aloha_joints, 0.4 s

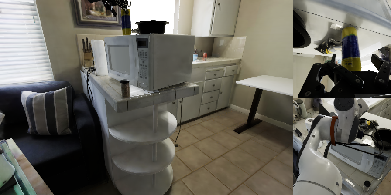R joints 10 2 -3 -90 -2 137 1, 728 90 425, 69 8 -72, -12 99 0, 88. Camera 59 -628 271, 73 58 -36, 62 -78 -1
[0.181, 0.035, -0.052, -1.575, -0.036, 2.393, 0.016, 1.00]

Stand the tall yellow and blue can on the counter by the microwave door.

[0.177, 0.136, -0.055, -1.453, -0.022, 2.388, 0.008, 1.00]
